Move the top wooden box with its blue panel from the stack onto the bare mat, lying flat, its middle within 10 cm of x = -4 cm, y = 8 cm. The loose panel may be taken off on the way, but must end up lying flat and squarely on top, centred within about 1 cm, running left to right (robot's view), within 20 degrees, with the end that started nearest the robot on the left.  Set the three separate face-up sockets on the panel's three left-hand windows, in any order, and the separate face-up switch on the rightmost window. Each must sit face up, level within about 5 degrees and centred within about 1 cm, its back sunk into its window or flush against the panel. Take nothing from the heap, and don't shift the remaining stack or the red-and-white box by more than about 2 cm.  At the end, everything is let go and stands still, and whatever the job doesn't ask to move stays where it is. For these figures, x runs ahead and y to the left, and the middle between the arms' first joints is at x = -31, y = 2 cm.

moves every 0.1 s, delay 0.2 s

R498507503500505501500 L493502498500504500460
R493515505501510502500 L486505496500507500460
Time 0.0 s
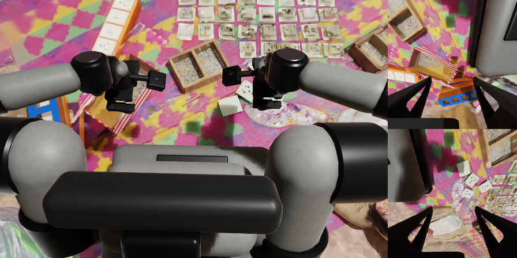C572 R541675332502600502503498600089e594591278 L452675330502600499497499400089e393588277

R488531509501520503500 L468510491500514501466
R482542511501528504500 L455513488500521501486
R479548510500530505500e485578520 L442516485500524503500e499471463
R477551506499529507500e479586508 L438517484500525503500e502476469
R479548507499529506500 L439515487501528501500
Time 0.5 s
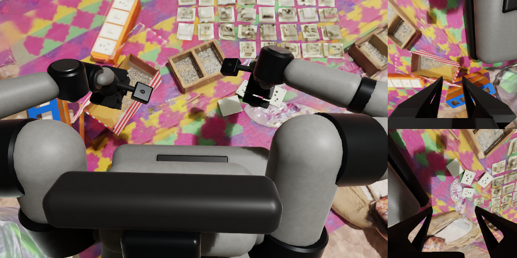C572 R539688339500600507541493591089e590611283 L439680325503600499467500406041e392581268

R479547507500529506500 L438513490503529501500
R476549504499529507500 L438516485501528501500
R478549508500530506500 L440520480500529501500
R478551512501529508500 L442519482500529501500
R481534503500517506500 L466511487499516500500
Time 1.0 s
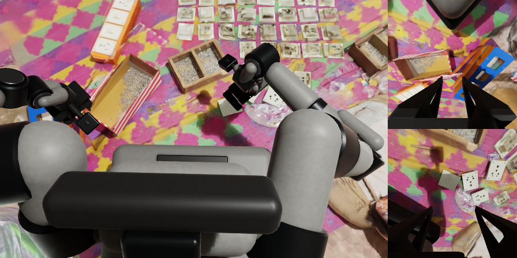C572 R533710346498599512582495558089e576645281 L409688320501600501423501436041e392576260

R486513497499506504500 L490504494499504499500
R494498501 L506500500
R499495504 L505500500
R498497502 L503500499
R498497502 L503501499
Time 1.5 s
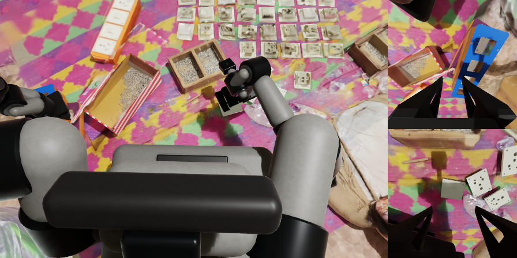C572 R529719346495599511589499545089e564659276 L399691317499600501416500446041e392577261

R499498502 L503501499
R499499501
hold
hold
hold
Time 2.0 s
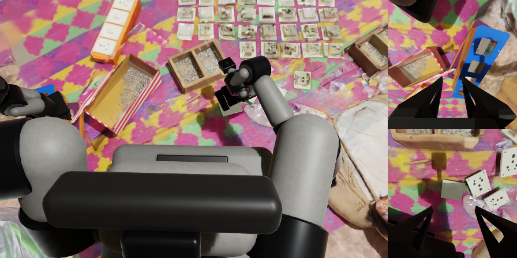C572 R529719347494599512589500545089e563659276 L400691317500600501415501447041e391577261

hold
R499508502500502500500 L492502497500504501500
R497517504500505500500 L484505495500509501500
R495531504500509500500 L471512492499514501500
R494540503499511500500 L462518491499517501500
R495536499498509501500 L474523493499511501500
R497526499499507501500e478511493 L490524495500504500500
R499513500500504500500e484509493 L501514500
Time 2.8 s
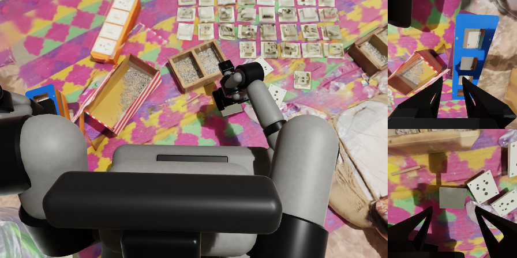C572 R527732349496599513595499533089e557662276 L387697314499600500406499466041e391580264

R495505497 L499505502
R495502496 L495500502
R498502496 L495499502
R498502497 L495499502
R498502497 L495499501
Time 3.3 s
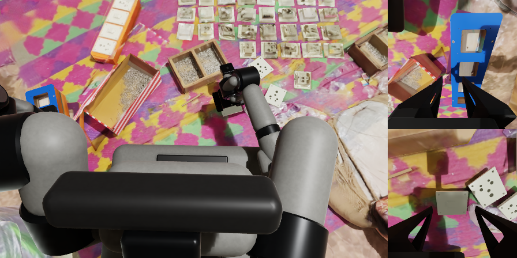C572 R528734350498599514596498529089e552665275 L389702313502600499405501468041e390583266

R498502497 L496499501
R499501498 L498499501
R500501498
hold
hold
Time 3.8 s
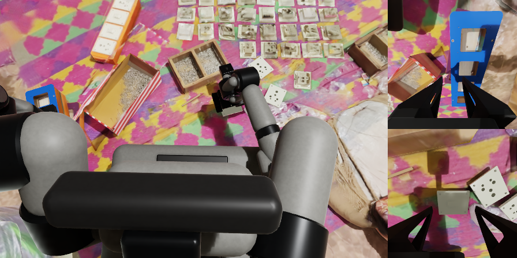C572 R527734350497599514596499529089e552665275 L389702313501600500405501468041e390583266

hold
R500507500
R500512499
R500516500 L497509499
R501515502 L496517497
R502511503e491503499 L499523496
R502506505e490504499 L506525496
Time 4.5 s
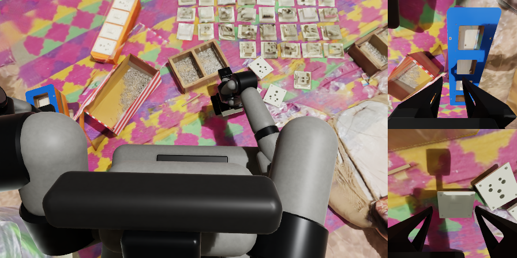C572 R526740348497599513596500529089e551665275 L385703314499600501406499467041e390585266

R498503503 L506522499
R497502502 L504518500
R500501502500501501475 L505510501500500499471
R501501502500501501475 L506505501500500499471
R501500502500500500486 L504502500500500499482
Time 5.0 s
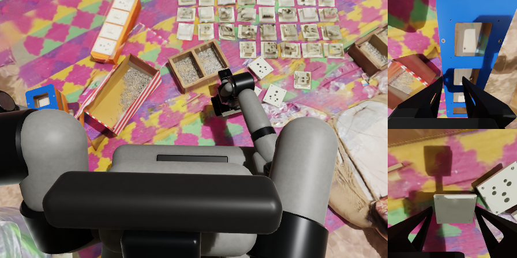C572 R527742349497599513596499529078e549665275 L386712313499600501406500467030e390590269

R501500502500500500490 L503502499499500500489
R501501502500501500490 L503502499499500500489
R501501501500501500490 L503502499499500500489
R501493501 L503493499
R501485501 L502485499
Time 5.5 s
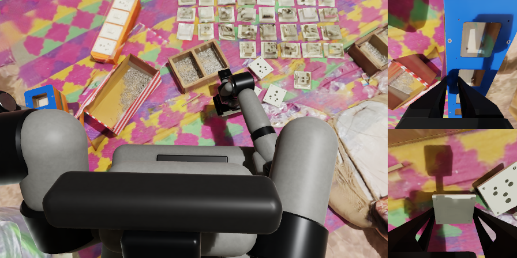C572 R526742349496599513596500529074e550665275 L386712313499600501406500467023e390590269

R501470501501493500490 L491485495
R500460502501486500490 L475488493
R510457503501480500490 L474499490
R519459504501477499490 L480506491
R538472501501477498490 L492512495
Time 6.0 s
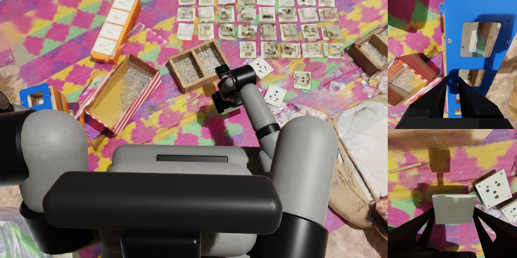C572 R525729349492599511590502544074e559659276 L381708312499600501406499467023e390588268

R551482502502479498490 L500514498
R563489499501481497490 L503508503501501499514
R565489499501480498490 L503502503501501499510
R562489501502480498490 L501500502501500499508
R562490500502482497490 L501500502
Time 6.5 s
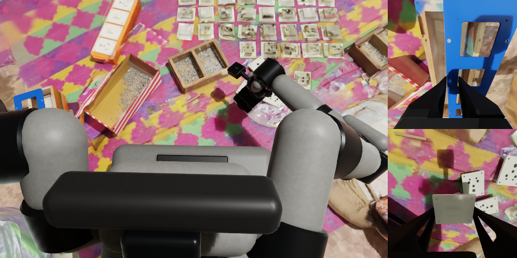C572 R545721347487599508566503575074e584636280 L378712309499600500406499467033e390590269

R546494498500488497490 L501492502
R530496497500492498490 L501484501
R511498500500496500490 L504479509
R502499499 L507478517
L513489525500500500491
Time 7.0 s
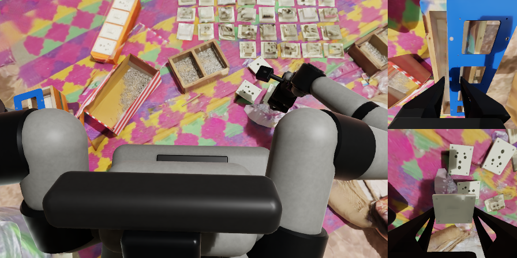C572 R564719346488599507550500586074e593620278 L379708311500600501406500467033e390589269

L517496532500501500491
L515508523500501499495
L508514510
L500510500
L499505497
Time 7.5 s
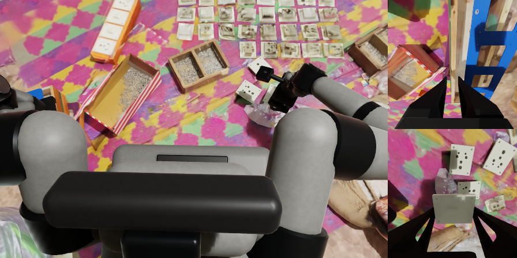C572 R564719346488599506550501586074e593619277 L385707323501600501405501467023e391590272

hold
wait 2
L501504499
L501508498500501500500
L502515496
L502518495
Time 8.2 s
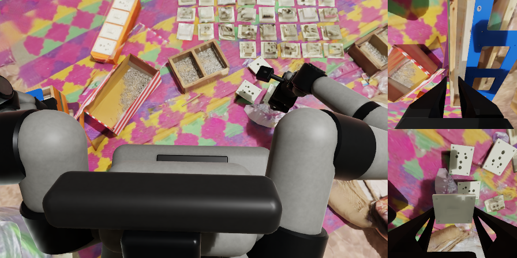C572 R564719346488599506550500587074e594619278 L385709322500600501406500467023e391592273

L502517496
L501514498
L501507499499501500476
L501502500500501500476
L501500501500500500489
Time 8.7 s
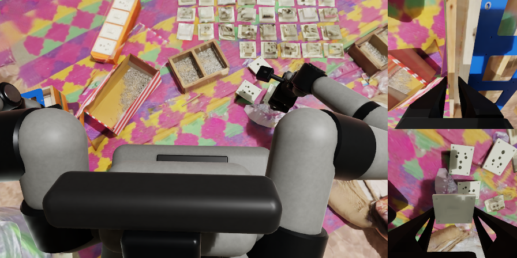C572 R564719346488599506550500587074e594619278 L385716320500600500405500468011e391596274

L500499500500500500490
L499499501500500500490
L499499500500500500490
L500493500
L500487501
L500475500
L499463501500501501490
L506466505500507501490
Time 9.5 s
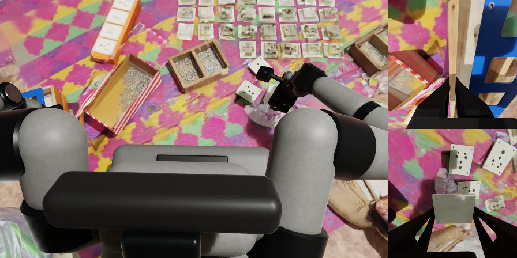C572 R564719346488599506550500587074e594619278 L387713320501600500405501469010e391594274

L515474510500513501490
L534487514500522501490
L548493519500528500490
L556497521500532500490
L558498520500533499490
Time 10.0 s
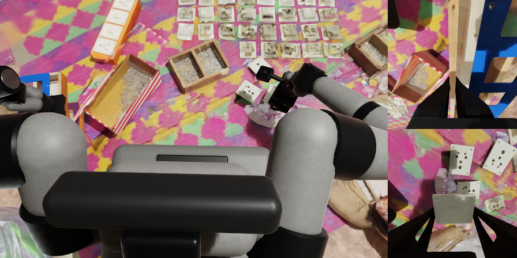C572 R564719346488599506550500587074e594619278 L397702325500600501400500496010e392589274

L558498518500532499490
L559499516499532499490
L561500513499533499490
L563500511500533499490
L563501508500532499490
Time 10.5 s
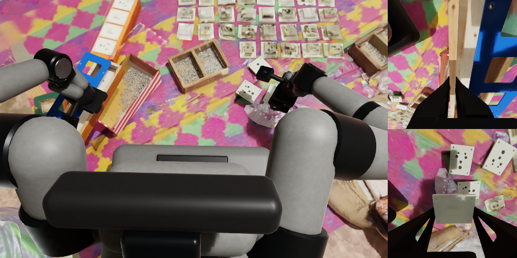C572 R564719346488599506550500587074e594619278 L425702333500600500414500551010e396595284

L562501506500531499490
L552501503500526500490
L545500501500521500490
L529500500500513500490e521492520
L518500500500508500490e519486516
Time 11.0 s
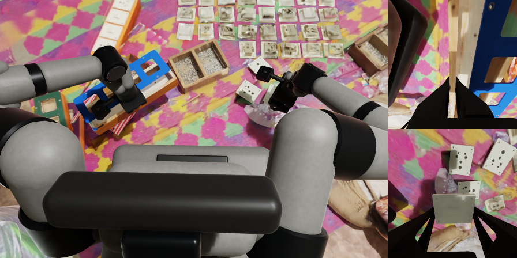C572 R564719346488599506550500587074e594619278 L453704334501600500447500585010e405602296

L520499505501509500490
L528498507502513500490
L547503496501519499490
L557507487499522500490e542498527
L561510483499523500490e551497529
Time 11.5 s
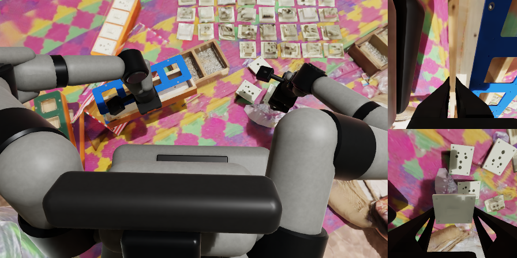C572 R564719346488599506550500587074e594619278 L465705334501600501466499594010e416601305

L563507489501523499490
L553516496502518499490
L539530493500513499490e544516513
L518544491499507500490e537520507
L506548493499503501490
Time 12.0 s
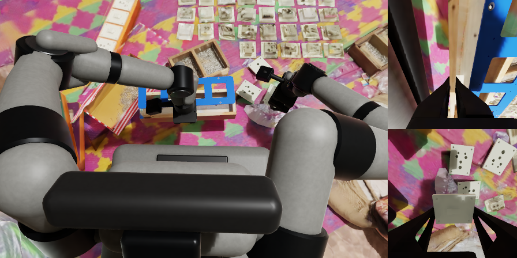C572 R564719346488599506550500587075e594619278 L491714327501600501499499600010e436606314

L505541500
L505535498e522518499
L504525496e522508500
L506517499
L505512504
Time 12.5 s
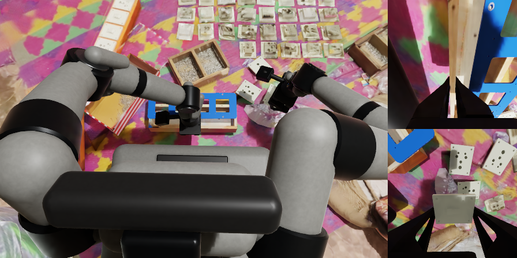C572 R564719346488599506550500587075e594619278 L491734324499600498501502600010e447616314

L504511501
L501507500500500500514e510499500
L502503498500501499514e509496501
L503499501501501500513
L501498504
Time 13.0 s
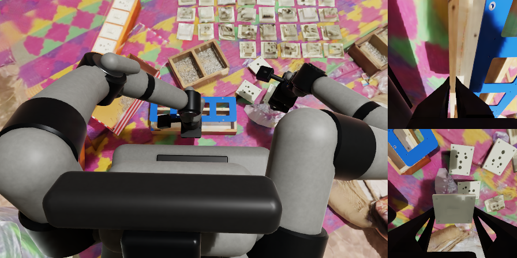C572 R564719346488599506550500587075e594619278 L492739324500600498501502600021e452618314

hold
hold
hold
L500491500
L500482500
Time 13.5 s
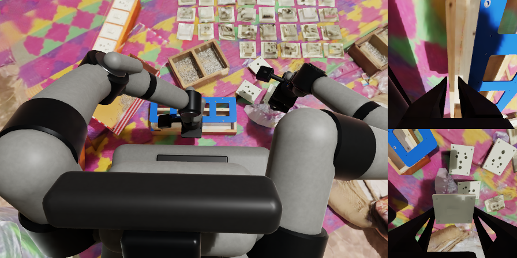C572 R564719346488599506550500587075e594619278 L493738325500600499502501600023e453615315

L498469501
L494461504
L484463513e491460503
L475468521e491463500
L466481527500499500519
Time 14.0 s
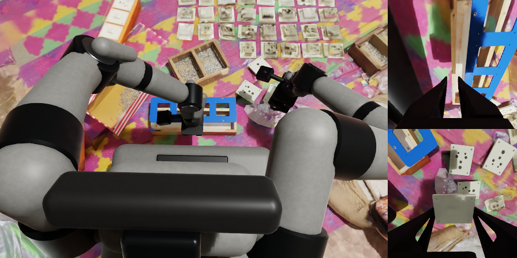C572 R564719346488599506550500587075e594619278 L493724325501600499502501600023e450606316

L461490527499499500519
L473505516499500501511
L484513507
L498510500
L503505494
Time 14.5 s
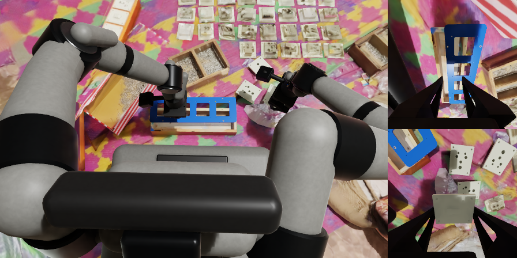C572 R564719346488599506550500587075e594619278 L479720338499600502500498600040e446598316

L503502495
L501501496
L501501496
L501501496
L500501497
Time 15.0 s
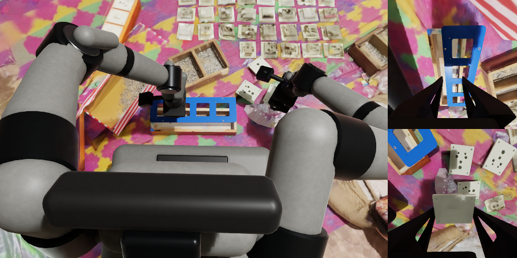C572 R564719346488599506550500587075e594619278 L479721337500600501501499600040e446600316

L500501498
hold
hold
hold
hold
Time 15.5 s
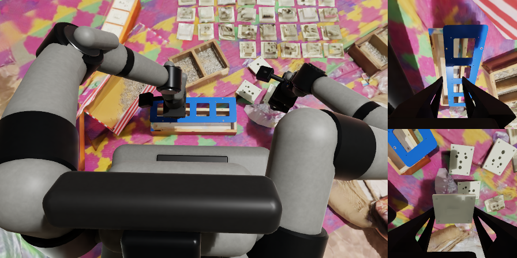C572 R564719346488599506550500587075e594619278 L479722336500600500501500600040e447601316

L503506498
L506512497
L510521495500499499500
L510525496
L507523497
L506518499e511514499
L503514502e510509499
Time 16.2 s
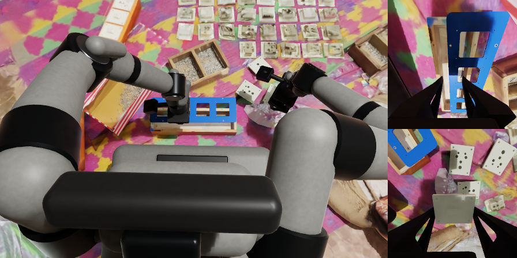C572 R564719346488599506550500587075e594619278 L483731333501600498501502600040e449608316

L501512503
L502506502502499500471
L500503501501499500471
L499500503501499500483
L499500502501499500489
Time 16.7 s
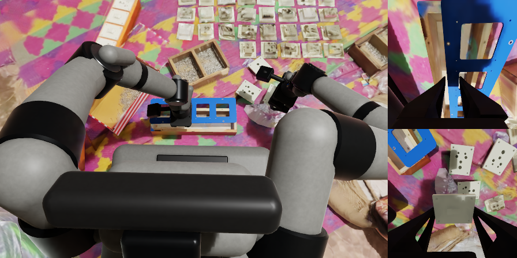C572 R564719346488599506550500587075e594619278 L484735333501600499501501600024e452611315

L499500502501500500489
L499500502501499500489
L499492502
L500484501
L500484489500501501490
L498489482
L498500478
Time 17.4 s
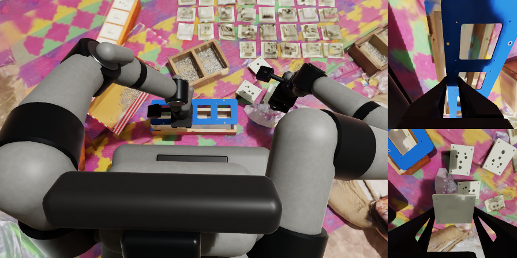C572 R564719346488599506550500587075e594619278 L485732331502600499501501600023e451610315

L498507483
L496512493
L495515496
L496509500500500501519
L500503500500501500519
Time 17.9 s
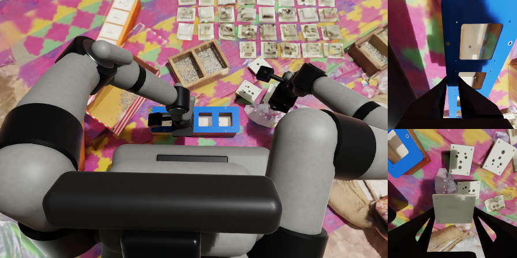C572 R564719346488599506550500587075e594619278 L485735324501600499500501600023e450609315

L501500500500501500515
hold
hold
hold
hold
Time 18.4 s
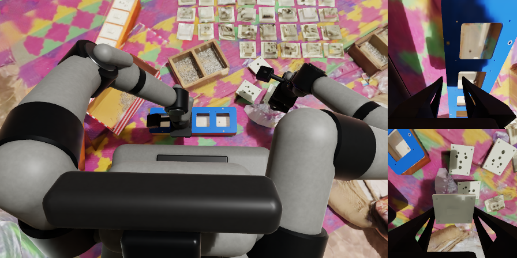C572 R564719346488599506550500587075e593619278 L484735325501600500501500600041e449608315

L500490499
L500480499
R492499497500497500490 L498462501
R483498495500494500490 L491450506501498501500
R461496488500488500490 L478447511502491501500e470454494
R446493484501483501490 L465450512503484501500e459458488
R431491481501480503490 L440464512502476502540
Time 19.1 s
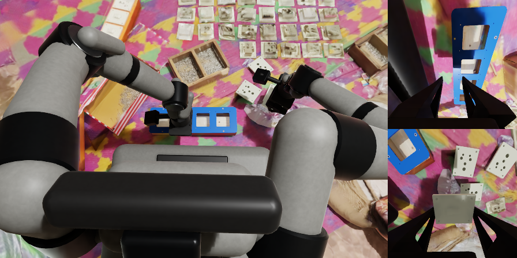C572 R560719344490599505543500590075e593620278 L485717323503600498500502600041e443596314

R433491481501480501490 L428473511501471503540
R436491482501480500490 L426477513501468502536
R435490483500481501490 L429477511501469501516e451481466
R452499491501486502490 L431477508501469500507e454484464
R467507498501490502490 L430477507501468500500
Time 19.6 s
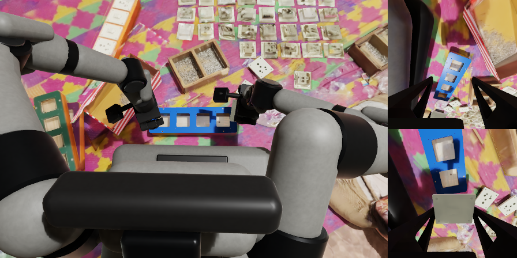C572 R528716332488599500510501599075e588623283 L454703328500600500455500589088e423582304

R486518500501496500490 L430478504499469500500
R498525500 L430477507500469500500
R499522501 L431477507500470501500
R498516501 L436478506500471500500
R496506503 L455483506500479500500e486499482
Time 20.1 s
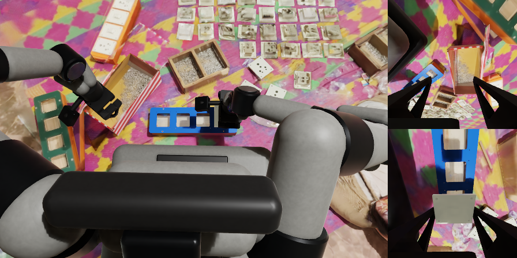C572 R520724331488599499502501600075e583628286 L420693331500600500417501555089e408576290

R498502504 L469488503500486500500e489501487
R499500504 L487496498499494499500
R499500504 L495501494498497500500
R499500503 L498500497
R499500503 L498500498
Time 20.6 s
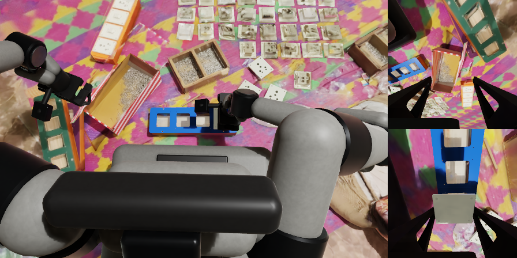C572 R520725332487599499502501600075e582630286 L408688335501600501407501537089e404574284

R499500502 L497500498
L497500499
L498500499
hold
hold
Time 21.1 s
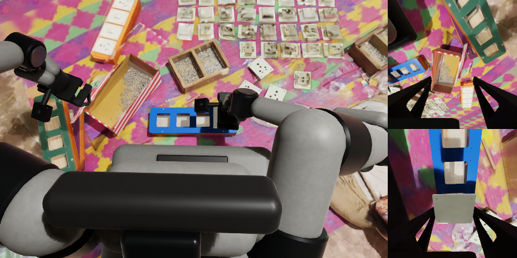C572 R519725332487599500502500600075e582630286 L408688334501600500407500536089e404574284

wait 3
R501503501
R501506502
R502507503
R501507502
R501506502
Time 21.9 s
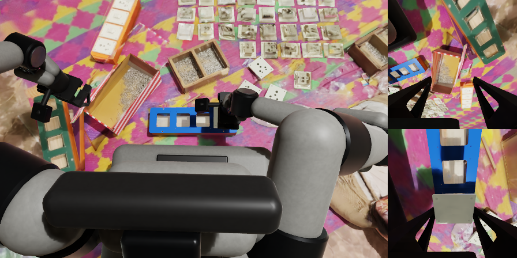C572 R520727333487599500502500600075e581631286 L407688334500600500407500536089e404575284

R500506501
R500505501
R499503500
R500503500
R500503500
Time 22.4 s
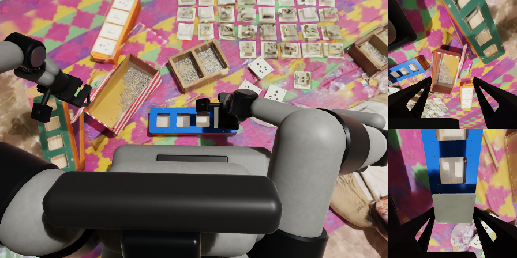C572 R520730334487599500502500600075e580633287 L407688334500600500407500536089e404575284

R500504500
R500504500
R500504500
R500503500
hold
